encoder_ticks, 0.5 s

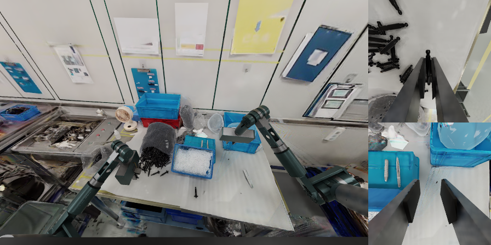R joints -51 72 61 -102 19 106 40, 603 -267 198, 42 -7 -90, -16 -99 0, 29. L joints -100 -88 124 -108 -7 115 58, 463 289 58, 2 0 -100, -100 9 -2, 7. Torso joints 280. Base. Camera 105 -2 755, 77 1 -63, 0 -100 -1
1462,2863,2738,884,2270,3259,2505,29,913,1041,3462,815,1969,3353,2712,7,280,0,0,2048

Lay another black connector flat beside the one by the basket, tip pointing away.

1462,2863,2738,884,2270,3259,2505,29,945,852,3533,890,2124,3363,2283,0,280,0,0,2048
